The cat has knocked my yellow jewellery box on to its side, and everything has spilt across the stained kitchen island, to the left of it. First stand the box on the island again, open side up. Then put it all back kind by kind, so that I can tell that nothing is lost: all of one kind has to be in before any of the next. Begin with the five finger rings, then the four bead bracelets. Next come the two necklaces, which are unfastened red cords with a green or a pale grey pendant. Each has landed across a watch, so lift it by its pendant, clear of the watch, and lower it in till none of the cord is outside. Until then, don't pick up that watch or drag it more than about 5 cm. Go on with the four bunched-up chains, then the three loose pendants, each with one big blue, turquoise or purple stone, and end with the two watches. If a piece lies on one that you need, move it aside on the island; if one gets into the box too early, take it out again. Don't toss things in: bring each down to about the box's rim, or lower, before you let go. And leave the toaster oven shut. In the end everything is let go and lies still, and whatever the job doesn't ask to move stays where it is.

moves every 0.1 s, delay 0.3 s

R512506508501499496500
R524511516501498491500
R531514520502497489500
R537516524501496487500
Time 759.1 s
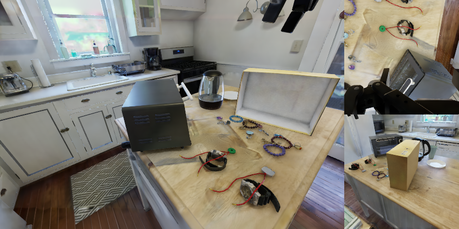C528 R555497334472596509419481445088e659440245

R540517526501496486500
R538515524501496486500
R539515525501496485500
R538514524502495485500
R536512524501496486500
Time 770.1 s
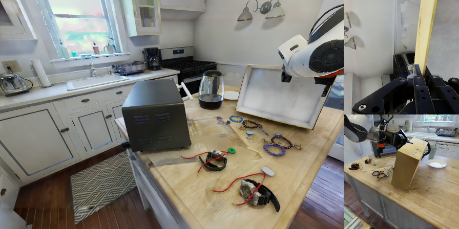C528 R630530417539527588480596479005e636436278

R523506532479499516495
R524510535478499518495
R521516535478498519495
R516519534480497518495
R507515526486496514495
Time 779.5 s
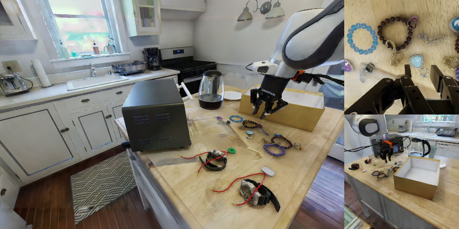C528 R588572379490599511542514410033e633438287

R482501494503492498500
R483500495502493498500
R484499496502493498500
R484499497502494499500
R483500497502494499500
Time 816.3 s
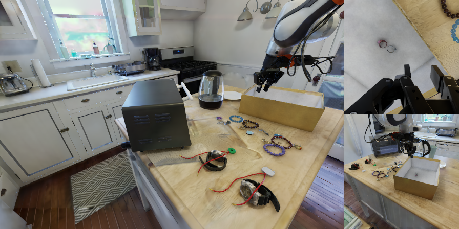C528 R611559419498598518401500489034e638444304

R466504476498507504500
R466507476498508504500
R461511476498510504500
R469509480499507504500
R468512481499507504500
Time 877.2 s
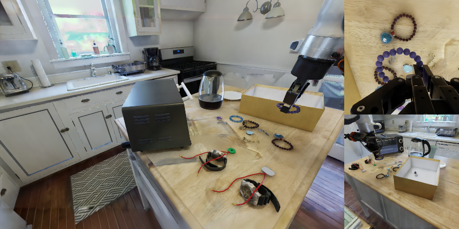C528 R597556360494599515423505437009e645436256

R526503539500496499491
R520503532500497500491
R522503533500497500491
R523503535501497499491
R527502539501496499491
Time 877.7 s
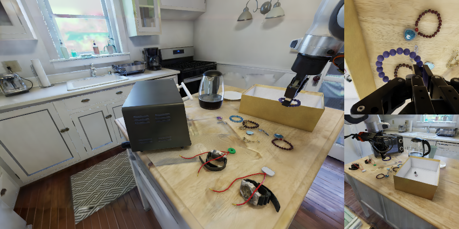C528 R606555372495599515423506437009e643435263

R521503531501497499491
R522503533501497499491
R523503535501497499491
R527502540501496499491
R522503533500497499491
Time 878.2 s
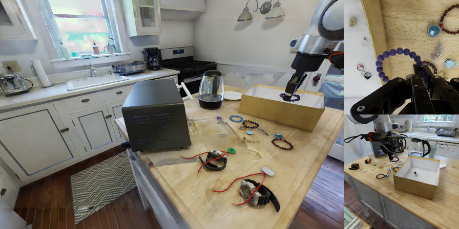C528 R615556383497599515423507436009e642435272

R523503534500497499491
R523504535500497499491
R526503539500496499491
R521502530499497500491
R522504531499497500491
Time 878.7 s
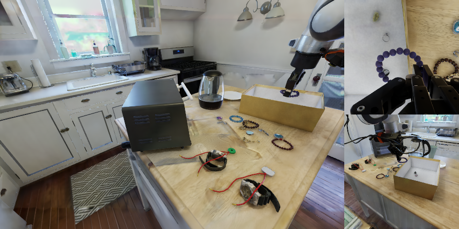C528 R623556394498599516424509436009e640436281

R522505533499497501491
R524505537499497501491
R518505529499498501491
R516515527498498501491
R513525525498497502491
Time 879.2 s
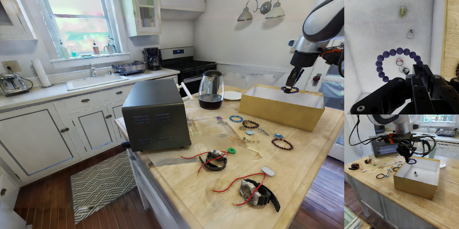C528 R633556406500599517426512434009e640438290

R513531525499497502491
R510526521
R507526517
R502524512
R500522508
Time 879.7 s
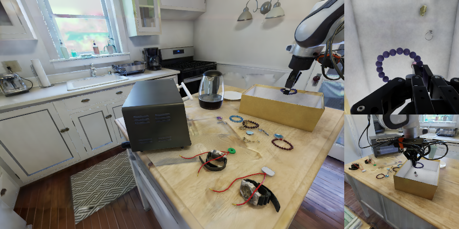C528 R639562414501599515427511433009e639442300

R499519507
R499516506
R499513506501499502491
R499511505
R499510506
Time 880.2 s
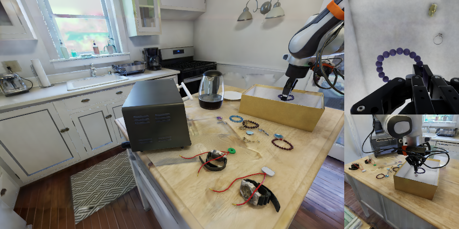C528 R641571417501599514427511433009e638445307

R499510506502499502491
R499510506502498502491
R499507505502498502523
R499504505502499502523
R498501505502499502522
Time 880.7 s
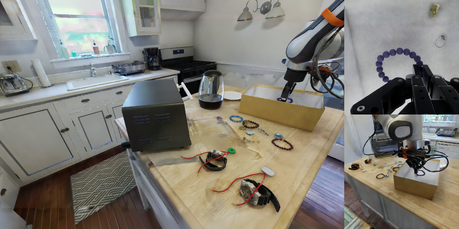C528 R641576417501599513427510433009e637447310

R498500505502499502513
R498500504502499502500
R498500504502499502500
R499501503
R499501502
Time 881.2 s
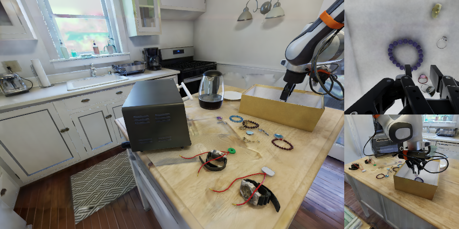C528 R641577417501599514427510432032e637448311

hold
hold
hold
hold
hold
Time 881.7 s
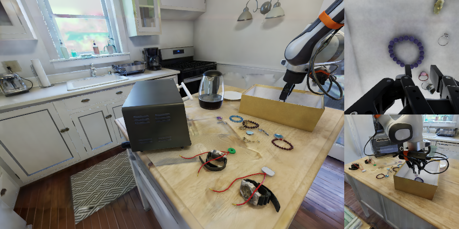C528 R641577419499599515428510432032e637448311

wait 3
R497478495
R494457491
R486444476501499500500
R480438461
R477453448499499500500
R476470440
R478485439
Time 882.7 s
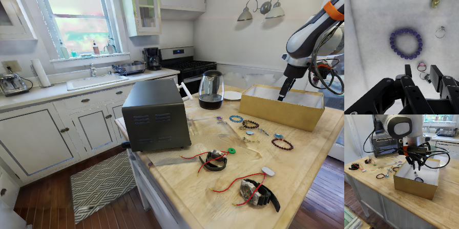C528 R638568419498599517428511431032e637445306

R478495440498501499500
R478499442
R478500445499500499500
R477503448
R477505449
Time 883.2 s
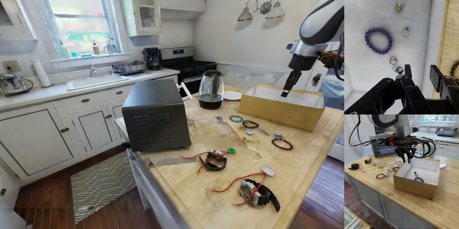C528 R629560403496599516430509429032e639438290

R478507451501500499500
R478509451
R479510452
R479511453502500499500
R479512453
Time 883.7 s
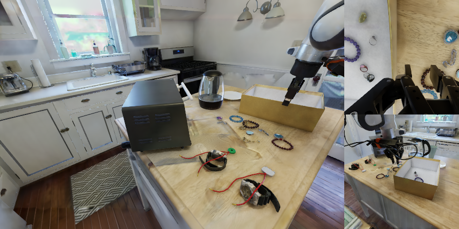C528 R619563386495599514431507428032e641436280

R479512453502500500500
R480512454
R480514455501500500500
R480517456
R480518458
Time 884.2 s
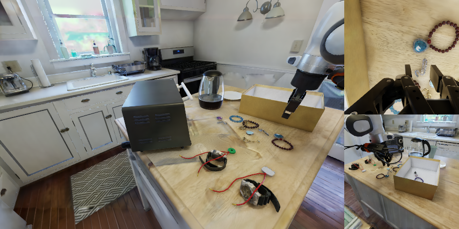C528 R610569371494599514432506427032e641435273

R484525466498501498500
R489529474496501497500
R493530482494501497500
R494530488494501497500
R494524493496502498500
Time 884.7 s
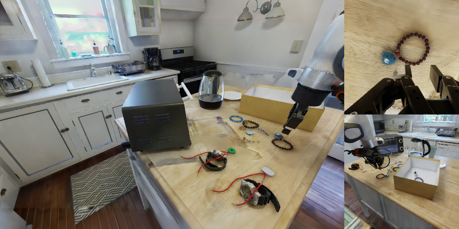C528 R603577357493599512433505426032e640435271

R494520497496502498500
R494516500496502498500
R494511501497502498500
R494509501498502498500
R494509500498502498500
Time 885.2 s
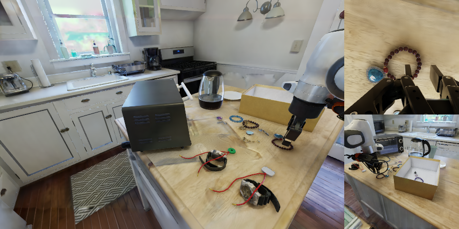C528 R603586353496600506434502425032e637436279

R494508499498502498500
R495508499498502498500
R495507500498502498500
R496507500498502498500
R496507500498501498500
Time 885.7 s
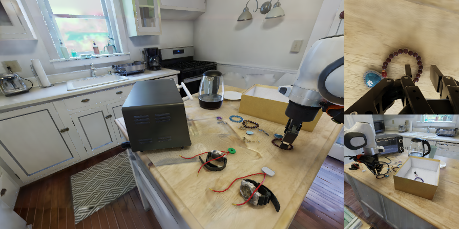C528 R602589353497600503434501425032e634437283

R496507499498501498500
R496505499
R496504499
R496503499
R496502499
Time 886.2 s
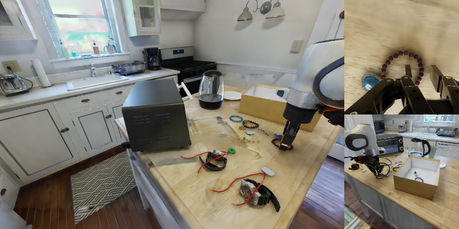C528 R602592353498600502433500425032e633437286

R496501499
R496500499
R496500499
R497500499
hold
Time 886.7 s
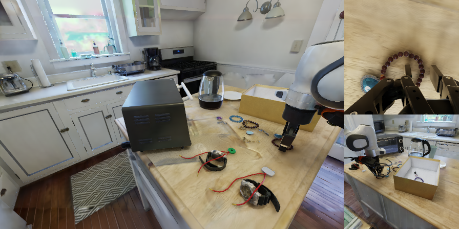C528 R602592353499600501433500425032e632438287

hold
R502500500
R502500500
R502500500
R502499500
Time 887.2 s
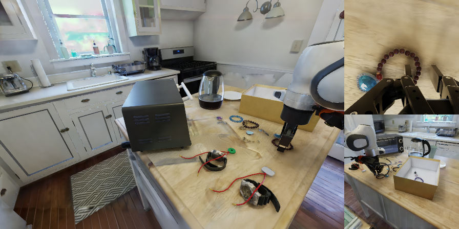C528 R601592353499600501433500426032e632438288

hold
hold
hold
R500500500499500500468
R500500500499500500468
